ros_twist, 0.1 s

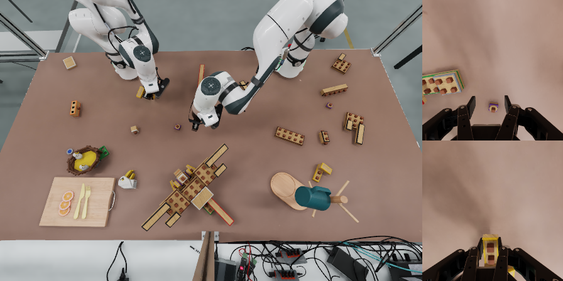R 217 -341 62, -9 -21 -97, 91 -41 1, 31. L 427 -68 110, -6 -25 -97, 97 -23 0, 60. Camera 827 28 939, -34 -2 -94, 0 100 -2

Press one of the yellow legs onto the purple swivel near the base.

right_twist: {linear: {x: 0.025, y: 0.020, z: 0.021}, angular: {x: 0.05, y: 0.02, z: 0.20}}
right_gripper: {position: 0.000}
left_twist: {linear: {x: 0.010, y: 0.085, z: 0.012}, angular: {x: 0.02, y: 0.01, z: 0.17}}
left_gripper: {position: 0.060}
